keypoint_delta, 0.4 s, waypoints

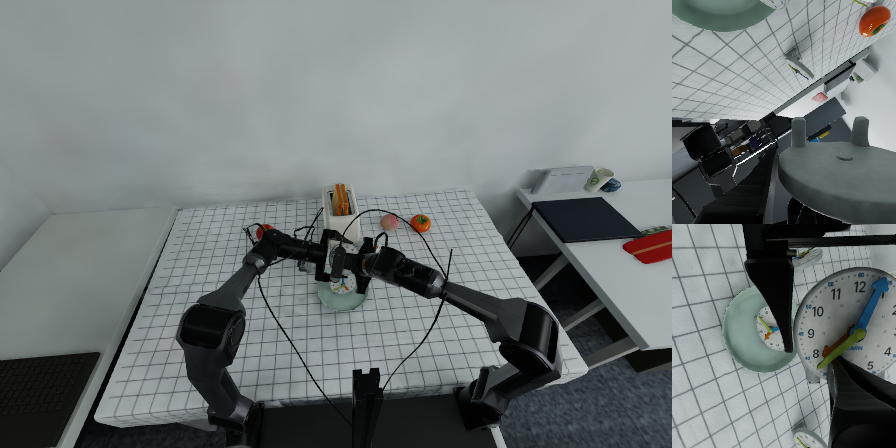R 40 642 429, -24 80 55, 18 -52 84, 0. L 11 645 451, 88 47 10, 18 -51 84, 92. Camera 874, -2 74 67, 100 2 0

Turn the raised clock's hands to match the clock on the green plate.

R500500497500500498500500498 L500499500498506489503493513
